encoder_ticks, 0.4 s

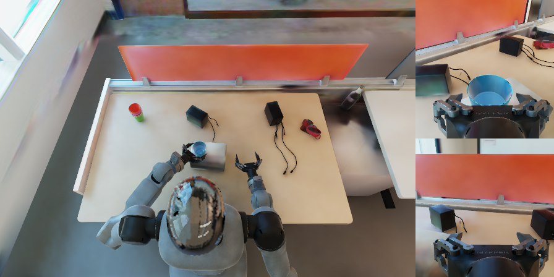R joints -104 71 31 127 13 -13 0, 427 -216 193, 96 16 -24, 16 -99 1, 102. L joints 74 -54 -10 -123 -30 40 4, 458 38 183, 67 -57 -47, -65 -76 1, 102. Camera -87 -39 1366, 46 3 -89, 1 -100 -2
861,2859,2396,3498,2199,1903,2044,102,2891,1432,1931,643,1711,2507,2097,102

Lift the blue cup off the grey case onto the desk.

861,2859,2396,3498,2199,1903,2044,102,2886,1440,1939,644,1703,2504,2089,98
